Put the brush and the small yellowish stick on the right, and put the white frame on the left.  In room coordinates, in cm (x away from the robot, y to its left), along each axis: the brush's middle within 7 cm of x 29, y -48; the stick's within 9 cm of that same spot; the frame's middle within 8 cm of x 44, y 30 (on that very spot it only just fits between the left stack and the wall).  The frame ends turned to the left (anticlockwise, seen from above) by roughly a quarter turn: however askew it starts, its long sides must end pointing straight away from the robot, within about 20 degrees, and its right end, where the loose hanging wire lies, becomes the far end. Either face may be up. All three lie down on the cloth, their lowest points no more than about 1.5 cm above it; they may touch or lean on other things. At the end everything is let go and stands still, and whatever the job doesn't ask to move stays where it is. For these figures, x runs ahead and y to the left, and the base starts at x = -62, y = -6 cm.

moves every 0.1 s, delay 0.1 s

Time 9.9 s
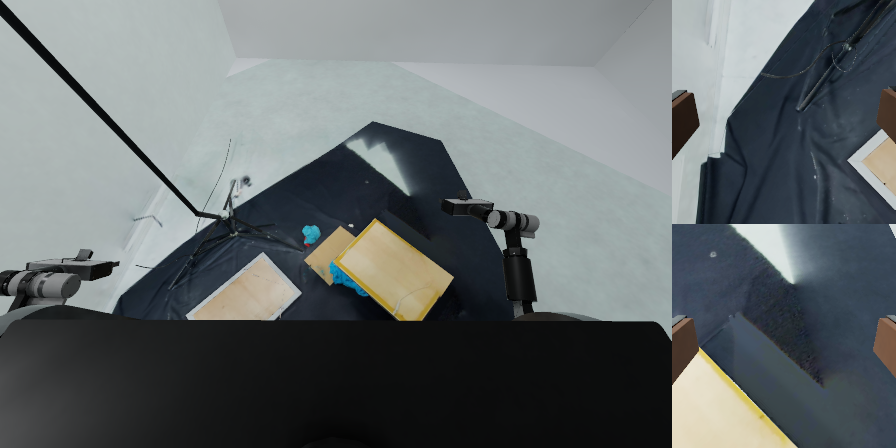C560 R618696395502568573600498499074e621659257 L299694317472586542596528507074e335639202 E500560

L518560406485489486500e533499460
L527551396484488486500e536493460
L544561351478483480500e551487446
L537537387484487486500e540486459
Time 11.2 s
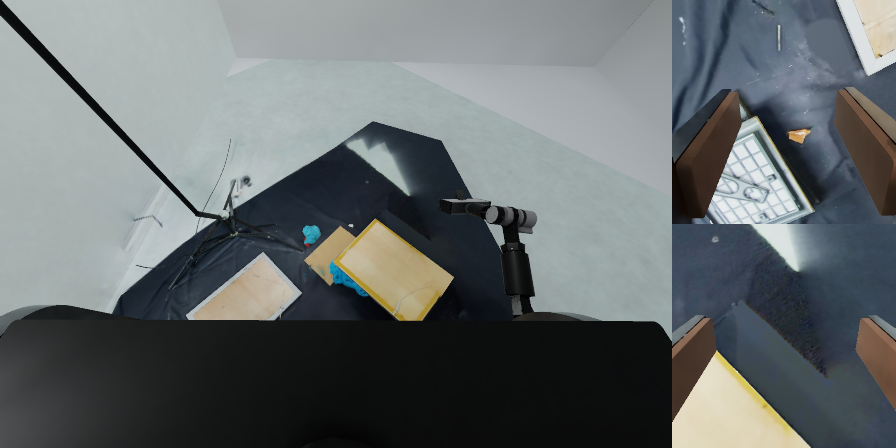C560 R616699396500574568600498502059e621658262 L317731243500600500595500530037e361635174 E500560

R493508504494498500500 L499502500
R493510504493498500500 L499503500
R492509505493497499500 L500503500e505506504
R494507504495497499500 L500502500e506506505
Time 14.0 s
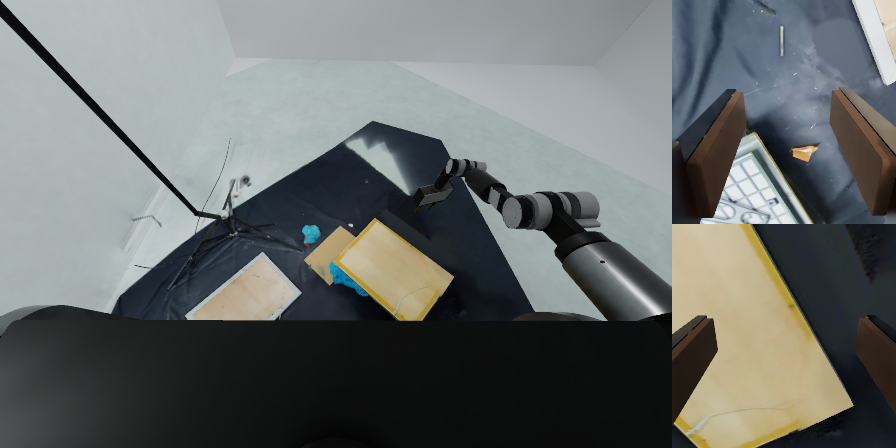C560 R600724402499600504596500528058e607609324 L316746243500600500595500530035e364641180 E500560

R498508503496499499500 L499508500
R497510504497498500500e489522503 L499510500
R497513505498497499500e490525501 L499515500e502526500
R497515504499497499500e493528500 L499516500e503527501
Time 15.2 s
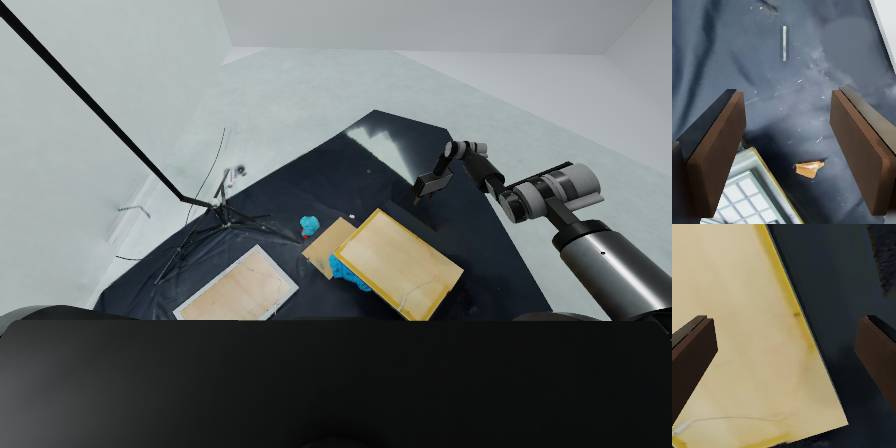C560 R596712405499600500592500540058e603606326 L315735242500600500595500530035e365639177 E500560

R497514502500497500500 L499515500
R497515501500497500500 L499515500
R497514501499497500500 L500514500
R498515502500497500500 L499515500
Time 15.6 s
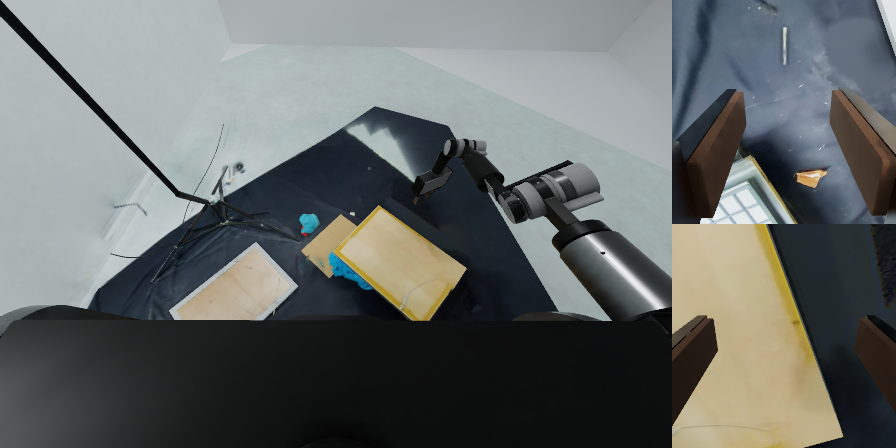C560 R595710406500600500589500545058e603606326 L315733242500600500595500530035e365639177 E500560

R499515502500497500500 L499515500
R497513501499497500500e503523500 L500514500e503526502
R498515501499497500500 L500515500e504523504
R500515501500497500500 L500515501
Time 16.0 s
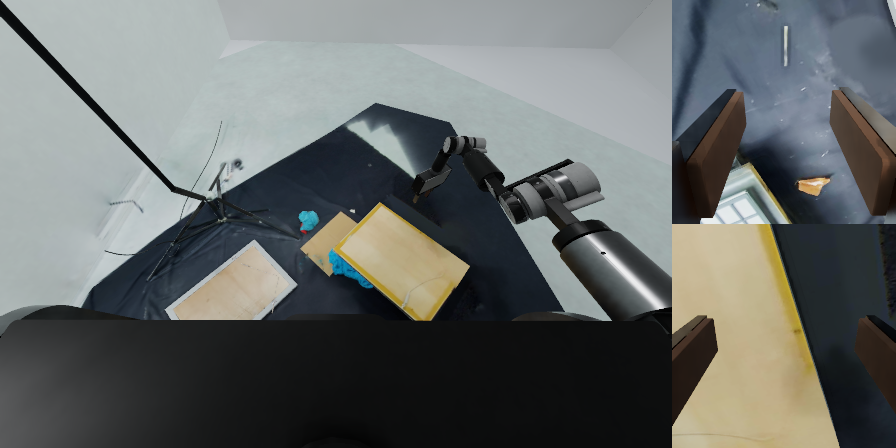C560 R594708406500600500587500549058e604606326 L315731242500600500595500530035e366639177 E500560

R499516502500496500500e499515501 L499516500e500520502
R498513501499497500500 L500514500
R498515501500497500500 L500516501
R499515501500497500500e499516501 L499516500e500520503
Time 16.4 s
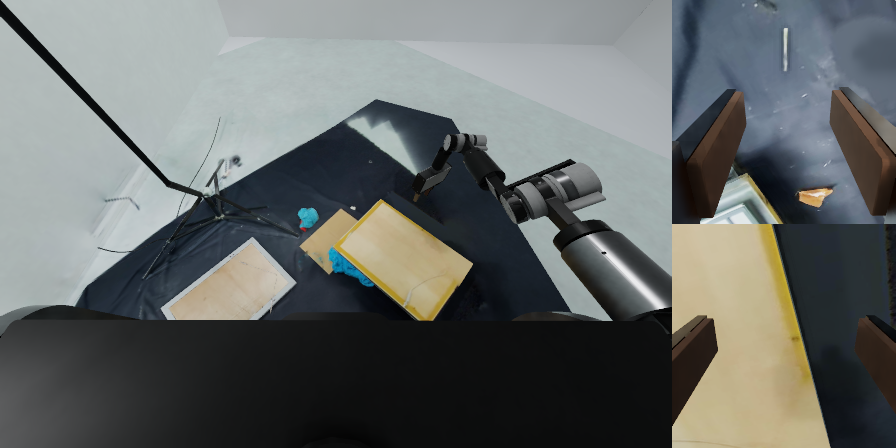C560 R594708407500600501585500553058e604607326 L314731242500600500595500530035e367640177 E500560

R498512500499497500500 L500513500
R499515502500497500500 L500515501
R499516502500497500500e498515501 L499516501e500520503
R499513500499497500500 L500513500
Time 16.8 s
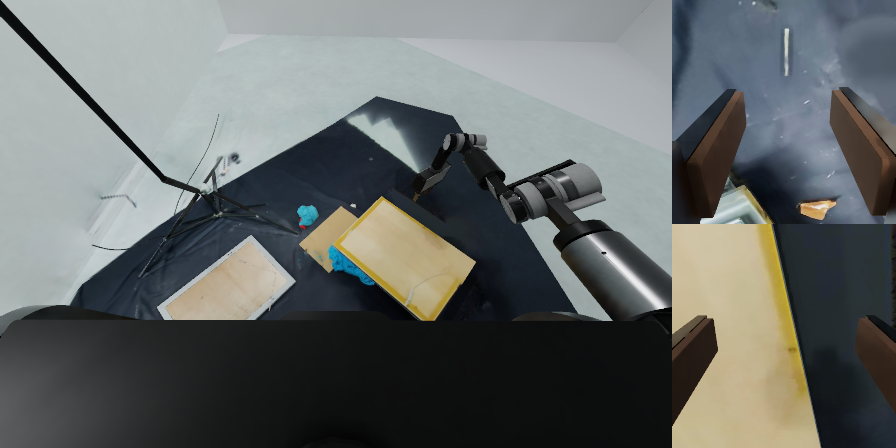C560 R593706407500600500582500557058e604607326 L314730242500600500595500530035e367641178 E500560

R499515501500497500500 L500515500
R499516501500496500500e498514501 L500516500499500500500e501519503
R499512500499497500500 L500513500
R499515501500497500500 L499516501
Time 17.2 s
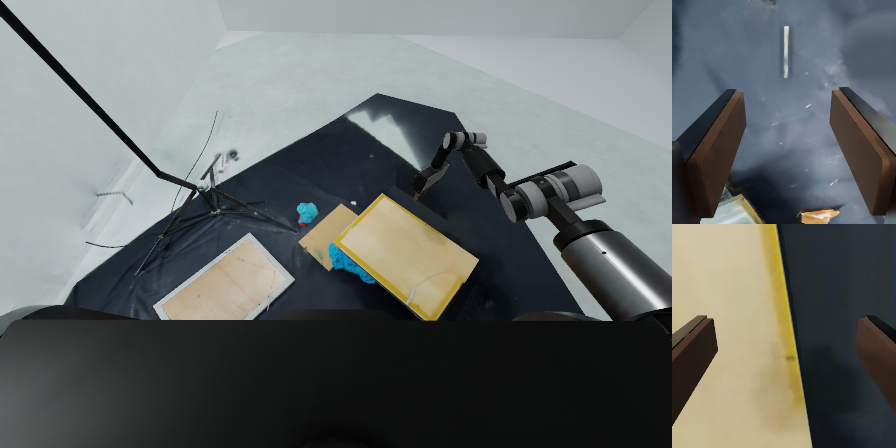C560 R592705407500600500579500561058e604606327 L315728242500600499595500530035e368641178 E500560

R499516500500497500500e496505500 L499517501e503511504
R499513500499497500500 L500513501
R497514500500497501500 L500515500e504518502
R500515501501497500500 L500516500e505511505
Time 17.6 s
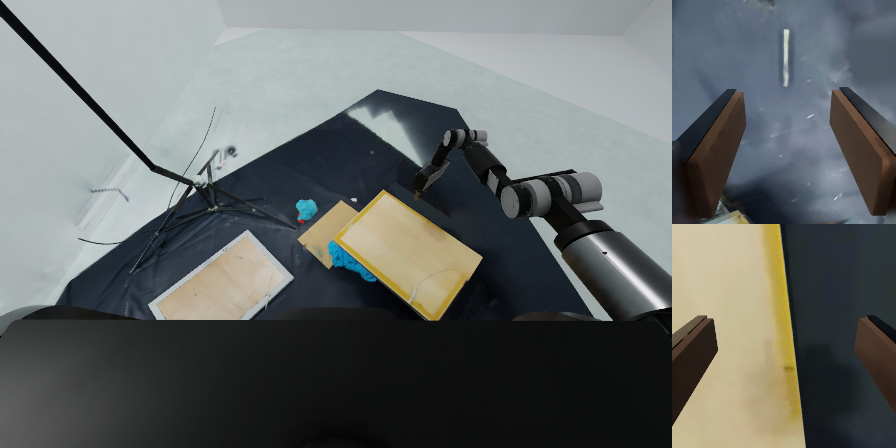C560 R592704407500600500577500564058e603604327 L315727242500600499595500530035e368641179 E500560

R499513499500497500500 L500513501
R499512500499497500500e500516499 L500514500
R500515501500497500500e502522499 L500516500
R500515501500497500500 L500515500e504512505
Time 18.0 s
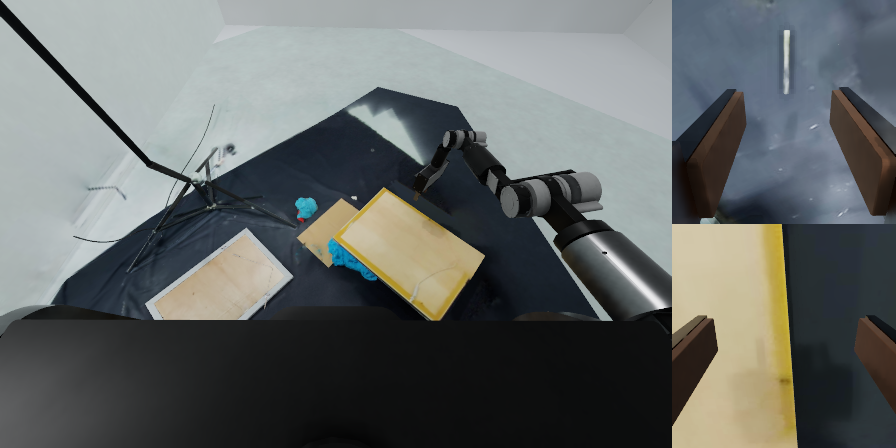C560 R592705407499600500574500568058e603604327 L315729242500600499595500530035e369642180 E500560

R503513500500496499500 L500512500e504517503
R500513500e498507501 L499514501e504512504
R499510500499498500500 L500511501
R500509500499497500500 L500509500
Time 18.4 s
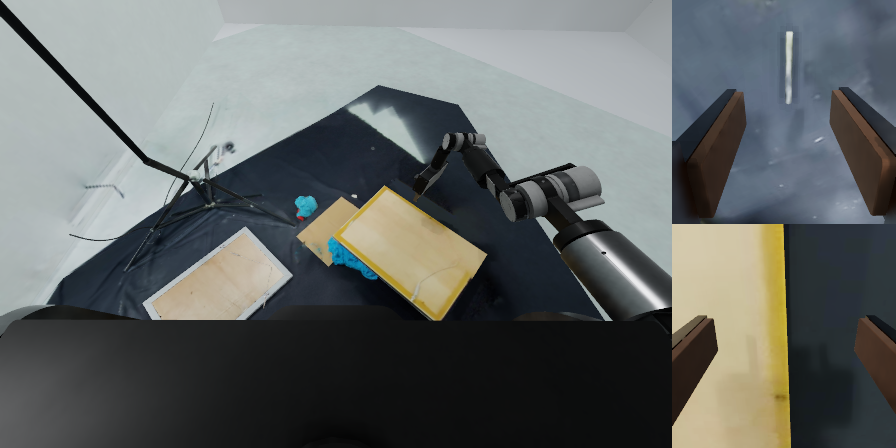C560 R592706407500600501571500571058e603606327 L314730242500600499595500530035e371643181 E500560

R500510501 L499510500
R500508500499498500500 L500508500
R501510501e498506501 L500510500e504512504
R500506500500499500500 L500507500e505508505
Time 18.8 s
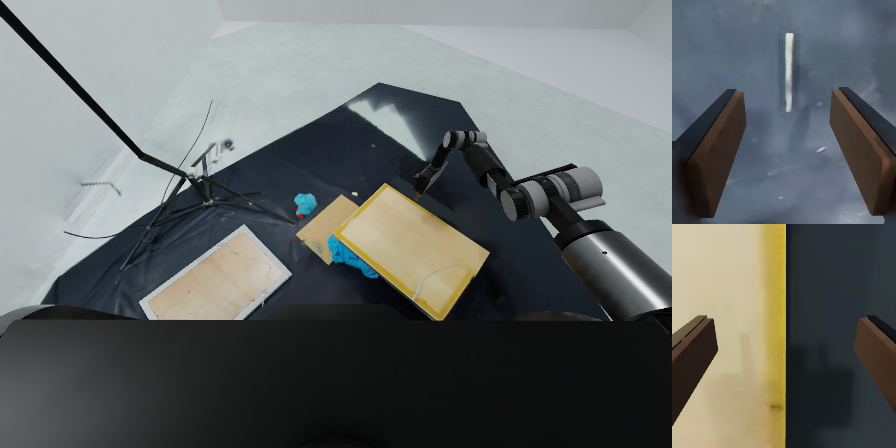C560 R593704407500600500568500573058e603605327 L315728242500600499595500530035e371643181 E500560

R497507500 L499508501e504503506
R499503500500498500500 L500503500
R500503500 L500503500
R500503500e501512499 L500503500e502509502
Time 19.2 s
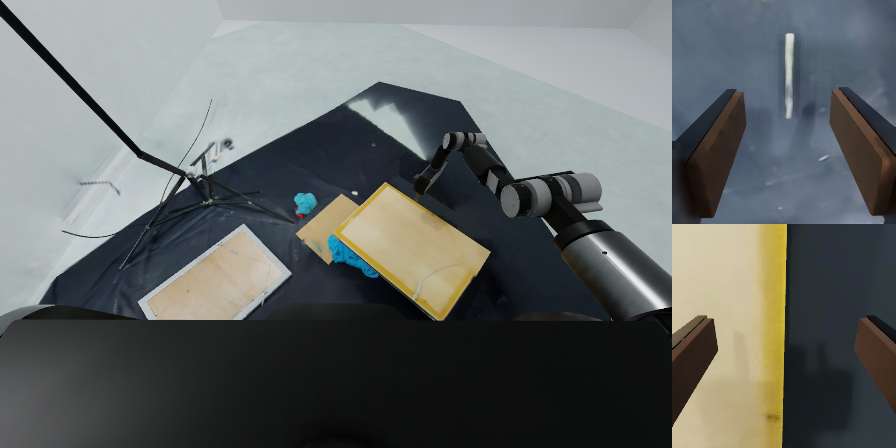C560 R592706407499600501567500574058e603604327 L314730242500600499595500530035e372645182 E500560

R500503500e501512499 L500503501e503510503
R500506501500499500500 L500506501
R500504500 L500504500
R500503500 L500504500
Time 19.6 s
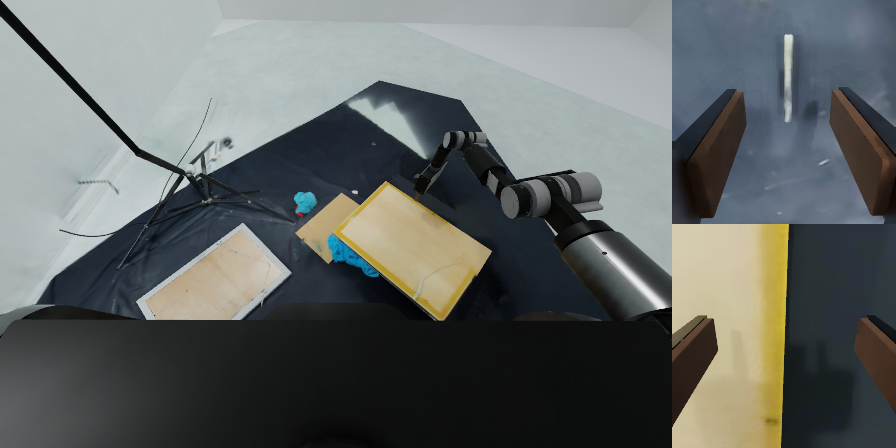C560 R592705407499600500566500575058e603604327 L315729242500600499595500530035e373645183 E500560

R500503500 L500503500
R500503501500499500500 L500503500
R500503501e501510499 L500503500e504512505
R500503500e500510500 L500503500e505512505
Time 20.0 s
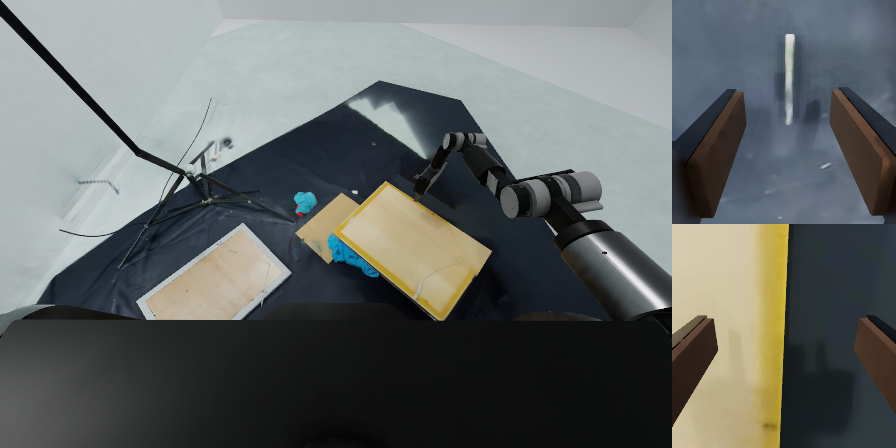C560 R592704408499600501565500576058e603603327 L315729242500600499595500530035e374645183 E500560

R500505500500499500500 L499505502
R499503500 L499503501
R500502500 L500503500
R500502500 L500503500
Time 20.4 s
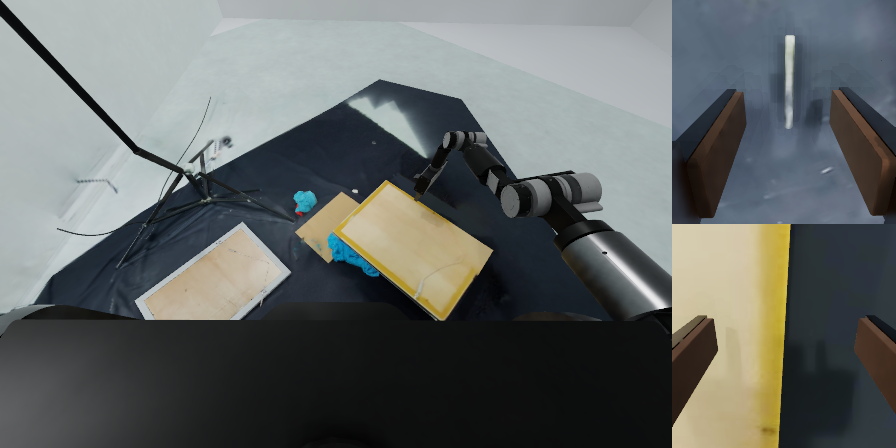C560 R592705407499600501565500576058e603604327 L314729242500600499595500530035e375646184 E500560

R500503500 L500504500
R500503500499499500500 L500503500e504512505
Le504512504
R500503501 L499504502
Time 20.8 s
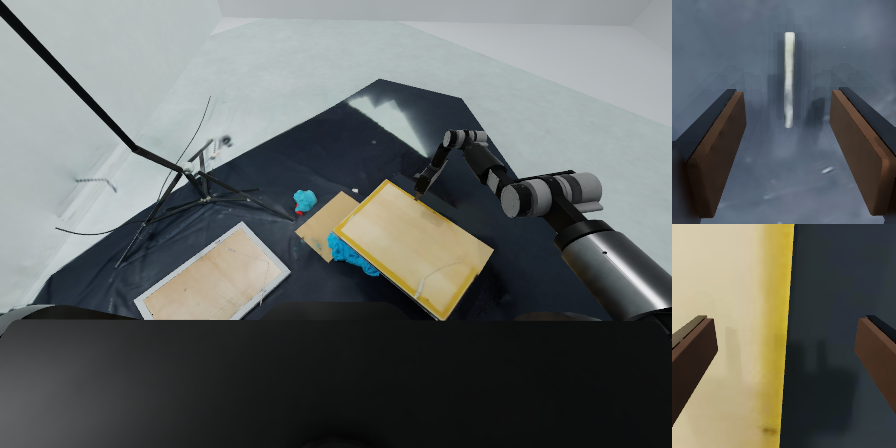C560 R592703407499600500564501577058e603603327 L315728242500600499595500530035e376646185 E500560

hold
hold
hold
hold
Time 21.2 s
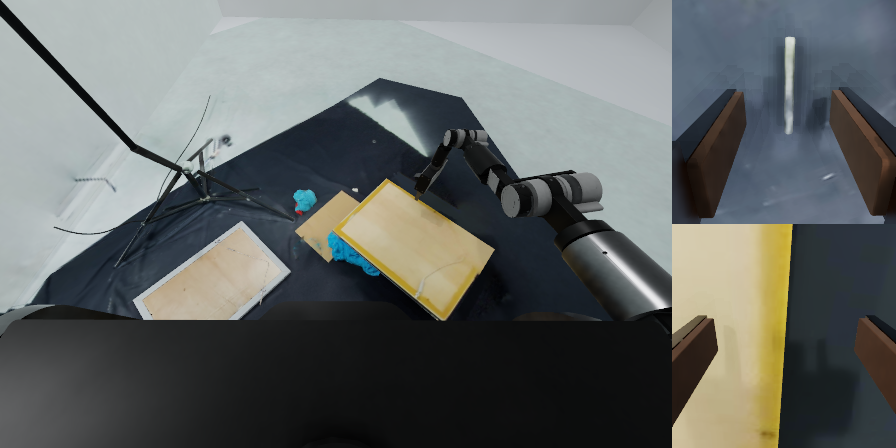C560 R592703407499600500564500577058e603604327 L315728242500600499595500530035e376647185 E500560

L500501500500500500483
L500502500500500500483
L500503501501500499494
L500503501
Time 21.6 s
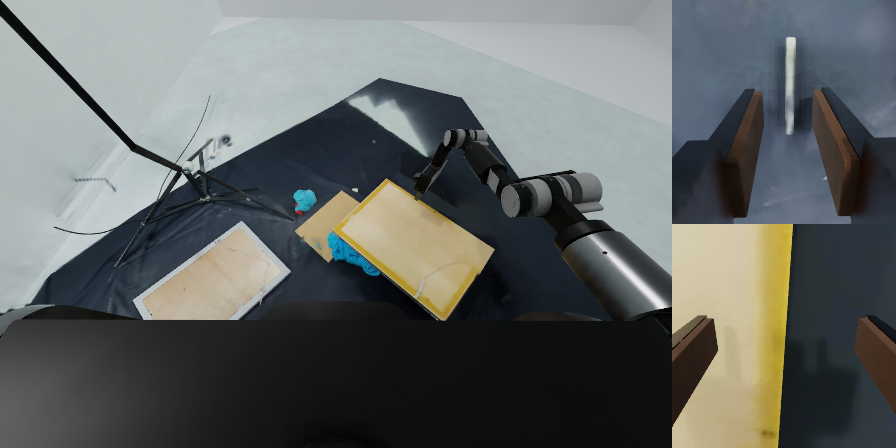C560 R592703407499600500564501577058e603604327 L315728242501600500595499530020e376647186 E500560

L500503500
L500503500e506505506
L500503500e507506507
L500504502
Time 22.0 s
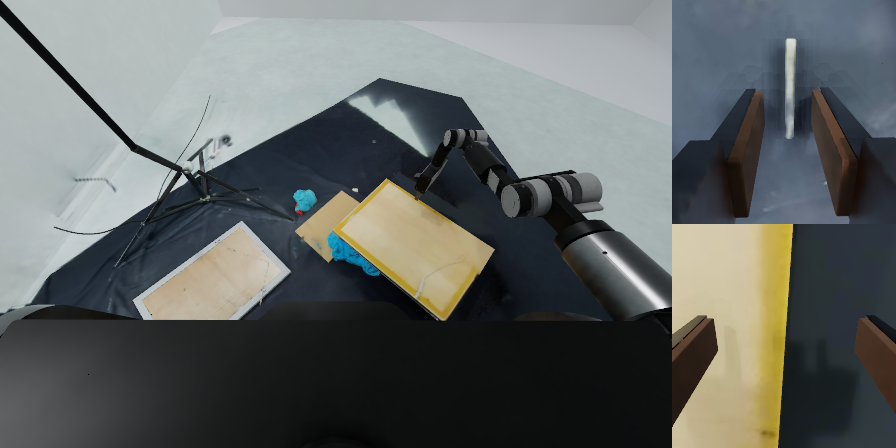C560 R592703407499600500564501577058e603604327 L314729243501600500595499530019e377648187 E500560

L500504501
L501503500
L501503500
L500503500
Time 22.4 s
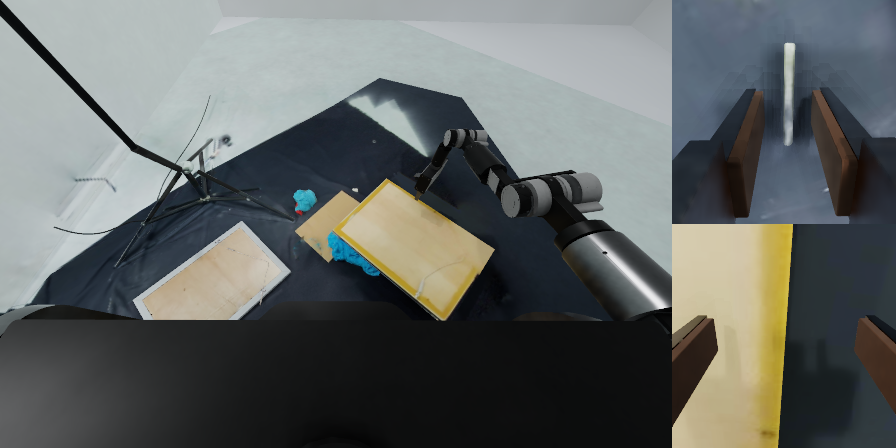C560 R592703407499600500564501577058e603604327 L314730243501600500595499530019e377648188 E500560

L500503500
L500504500e506505506
L500504500e507505507
L500503501
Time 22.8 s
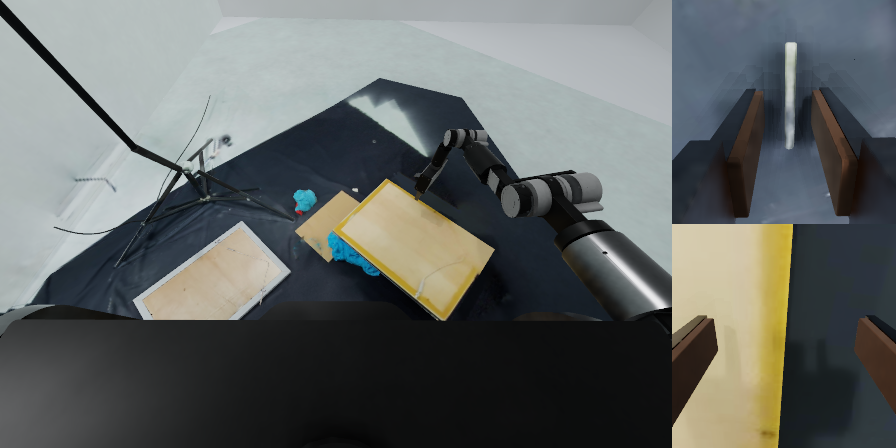C560 R592703407499600500564501577058e603604327 L314731243501600500595499530019e378649189 E500560

L500503500
L500503500
L500503500
L501502500
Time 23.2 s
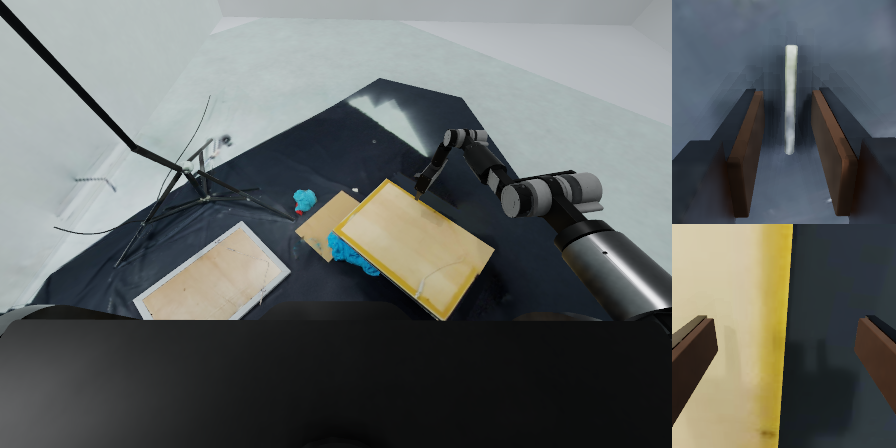C560 R592703407499600500564500577058e603604327 L314732243501600500595499530019e379650190 E500560

L501502500
L500502500e505504505
Le505504506
L500502501
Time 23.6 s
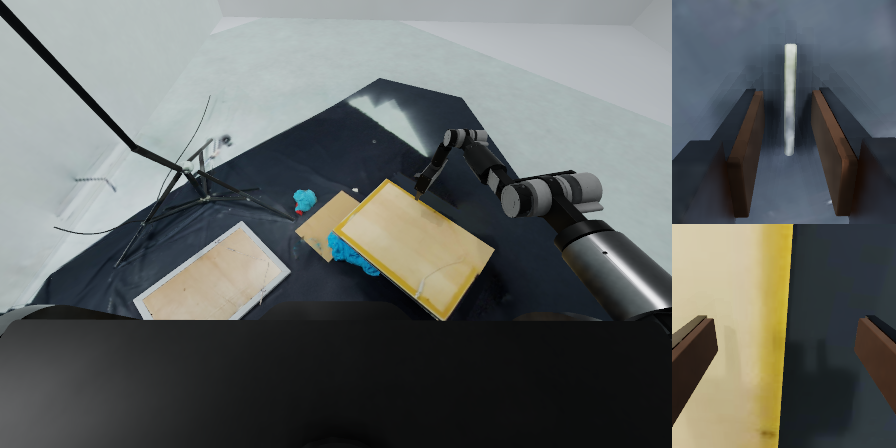C560 R592703407499600500564500577058e603604327 L314732243501600500595499530019e380650191 E500560

L500502500
L500502500
L500502500
hold
L500502500
L500502500e505504505
Le506504506
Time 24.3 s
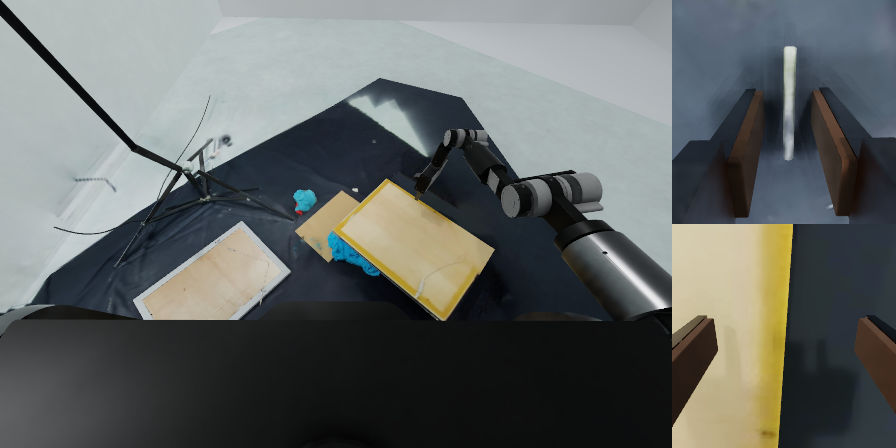C560 R592703407499600500564500577058e603604327 L314733243501600500595499530019e380650191 E500560

L500502501
L500502500
L500502499
L500502500
L500502500
L500502500
L500500500
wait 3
L500501500500500500495
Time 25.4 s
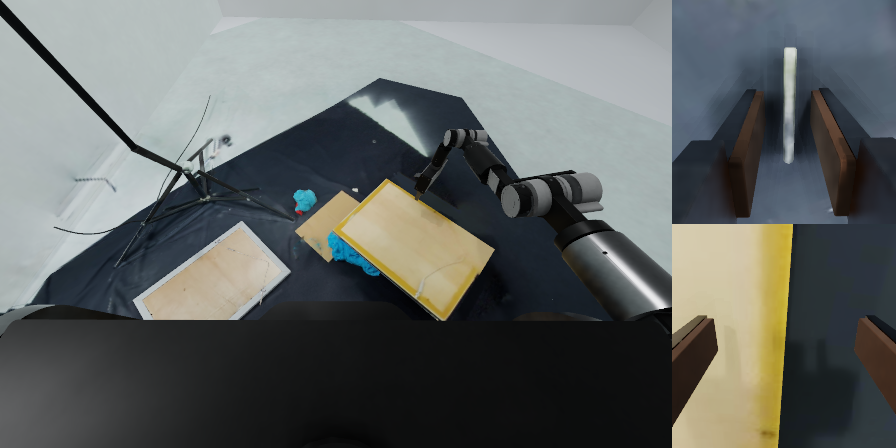C560 R592703407499600500564500577058e603604327 L314733243501600500595499530019e381651193 E500560

L500500500500500500495
L500500500500500500493
L500501500500500500493
L500501500500500500495
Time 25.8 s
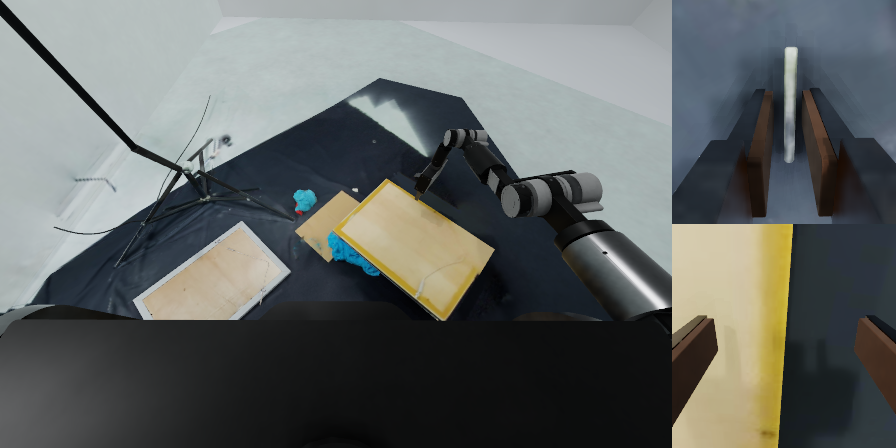C560 R592703407499600500564500577058e603604327 L314733243501600500595499530008e381651193 E500560

L500501500500500500495
L500501500500500500495
hold
hold
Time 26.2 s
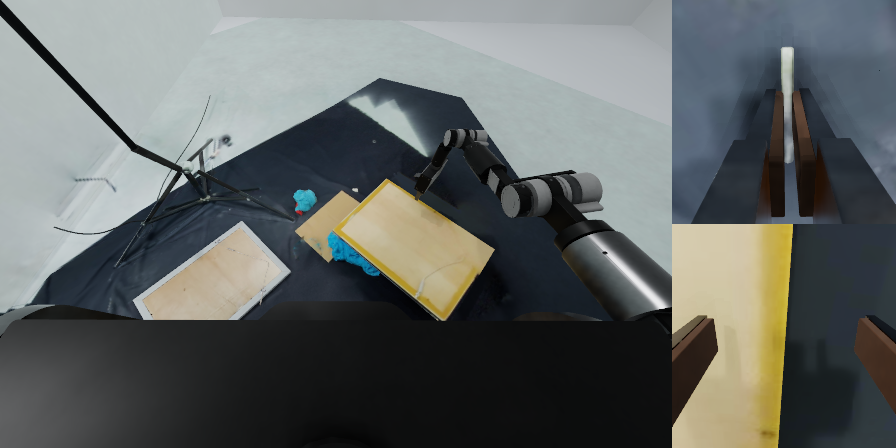C560 R592703407499600500564500577058e603604327 L314733243501600500595499530003e381651193 E500560

hold
L500493500500500500506
L500485500
L499474500
L499464500
L499462500
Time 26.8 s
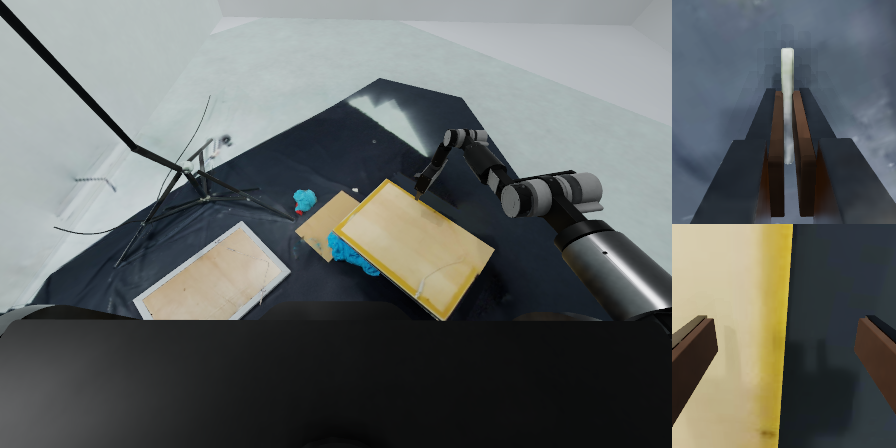C560 R592703407499600500564500577058e603604327 L315724243501600500595499530003e381651192 E500560

L499462500
L499478501e499503504
L498497501e503504506
hold
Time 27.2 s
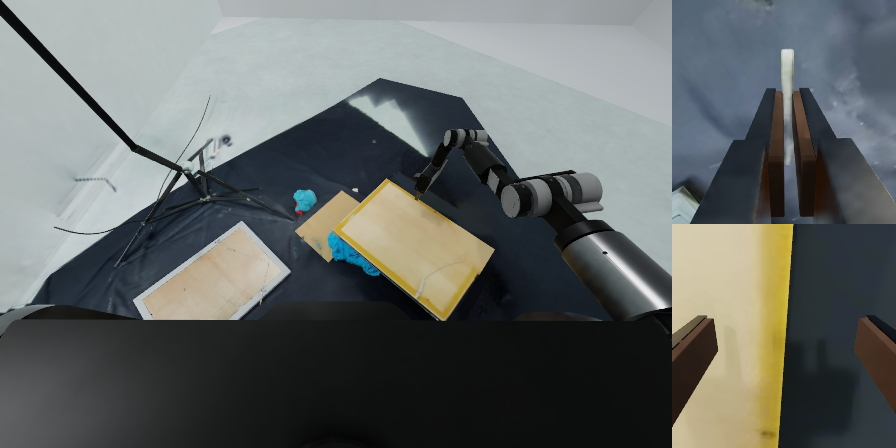C560 R592703407499600500564500577058e603604327 L314712243501600500595499530003e379650191 E500560

hold
hold
L509503508499498499500e504505508
L532508529498493495500e514515530
L556508555497488492500e525524555
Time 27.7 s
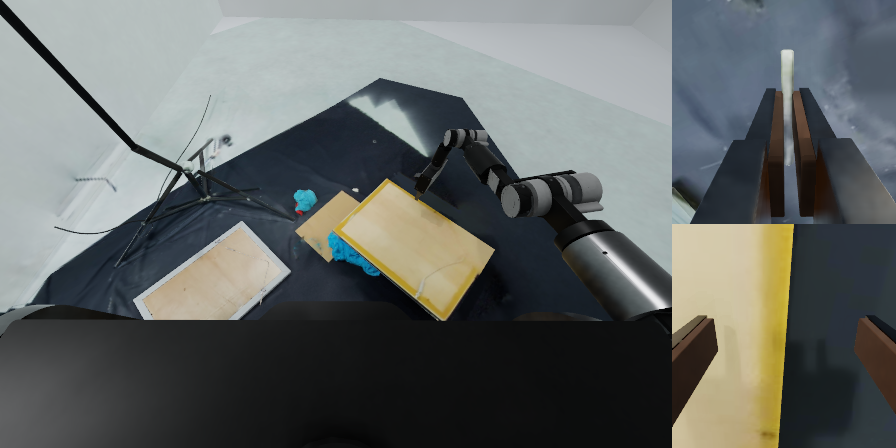C560 R592703407499600500564500577058e603604327 L321714248504600498594497535003e383653200 E500560

L567500573496485492500e532524573
L567489579496486493500e533518578
L556481570497488496500e528510568
L534484545499492498500e518503543
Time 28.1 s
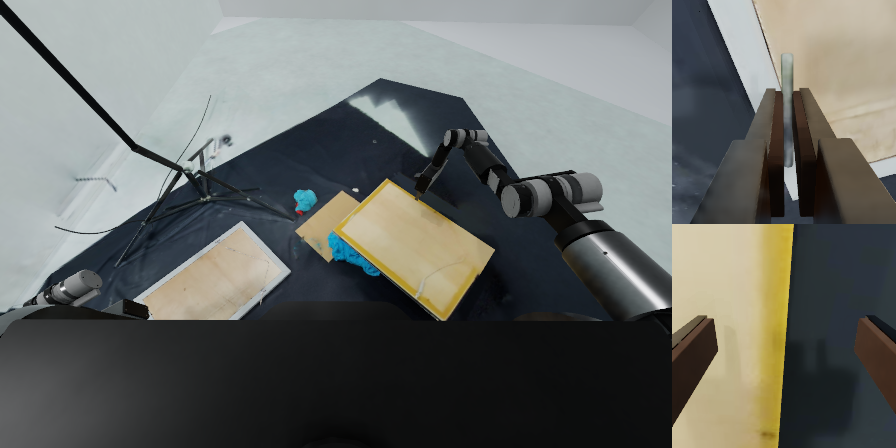C560 R592703407499600500564500577058e603604327 L346711275514599493584492553003e393660223 E500560

L513494519e508501517
L501500504
hold
hold
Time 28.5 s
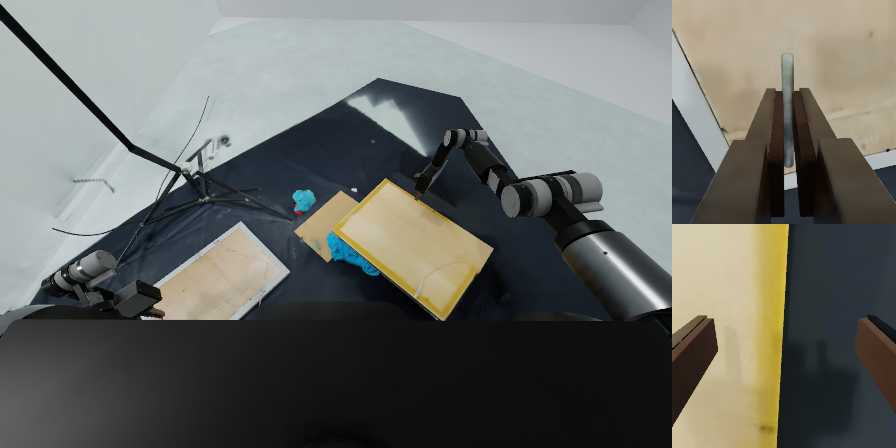C560 R592703407499600500564500577058e603604327 L352708283516598493582490557003e397661233 E500560

hold
L502501503e500501500
L506504512e500501504
L511507524e499501509
L518509535e498501513
L525511544e497501517
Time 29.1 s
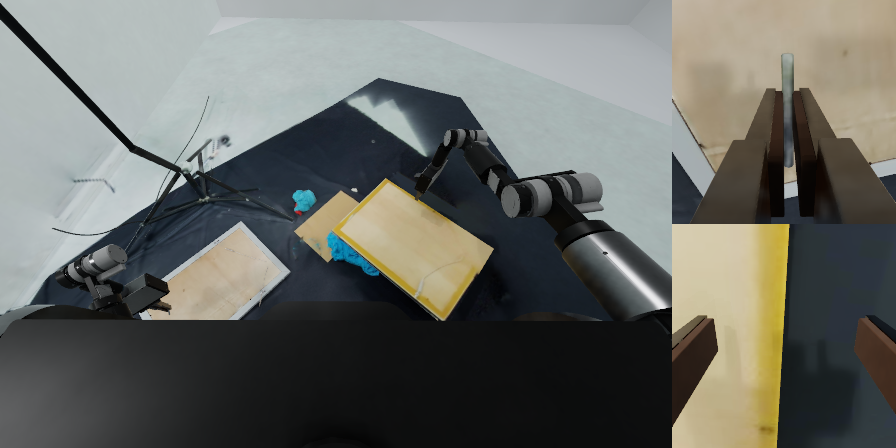C560 R592703407499600500564500577058e603604327 L356710290516598493581490557003e397661236 E500560

L531512551e497501521
L538512556e497500524
L545511560501500501500e497499527
L551509560501500503500e498499528
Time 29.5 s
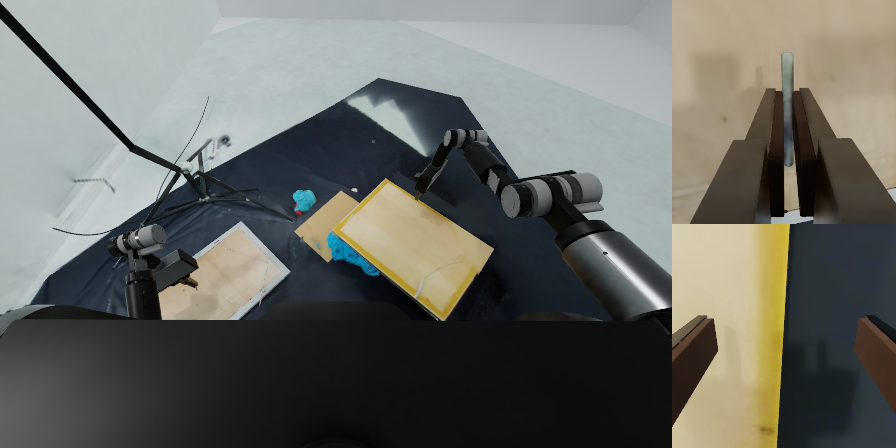C560 R592703407499600500564500577058e603604327 L373716317516599494581491558003e395661247 E500560

L556507559502501504500e498497531
L561505557503501505500e499496533
L562504551503501506500e500494534
L562503547504501507500e500493535
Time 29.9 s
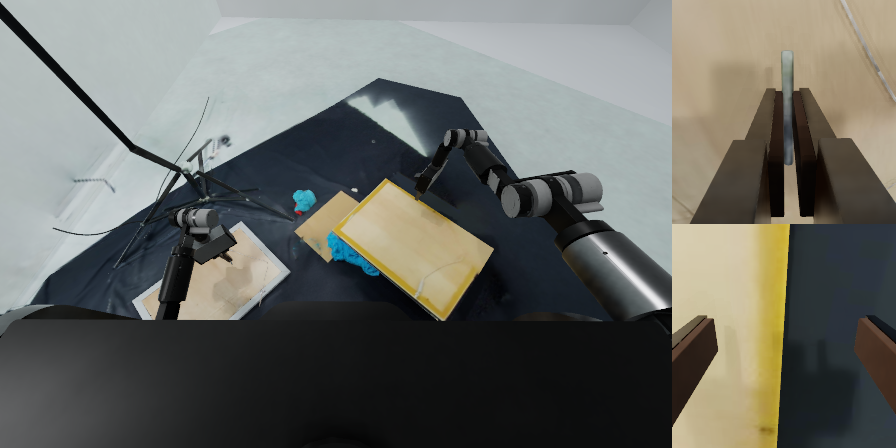C560 R592703407499600500564500577058e603604327 L397718339509600497582494557003e395659259 E500560

L561503541505501509500e501492534
L557502534507501509500e502491532
L553502529508501509500e502490530
L546504524509500509500e503489530
